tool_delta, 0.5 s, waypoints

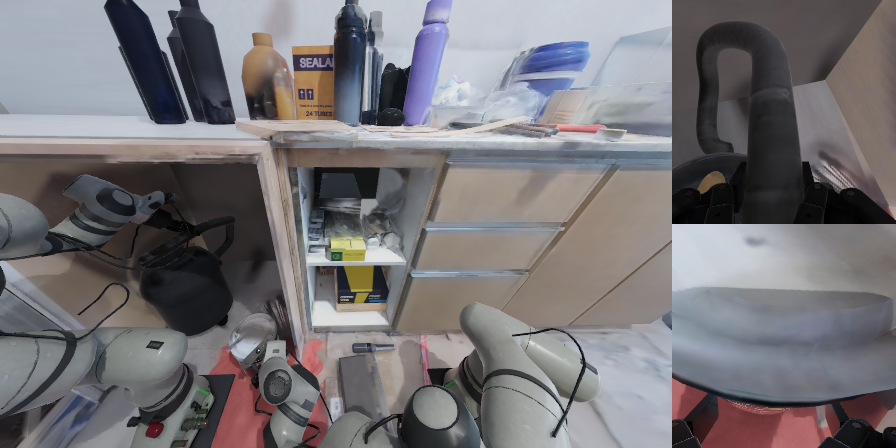R -257 890 346, -34 81 48, 66 -16 73, 88. L -608 480 669, 37 80 47, 92 -24 -32, 47. Camera 949, 1 54 84, 100 -2 0

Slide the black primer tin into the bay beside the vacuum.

R528502517505503495500 L500500500500500500460
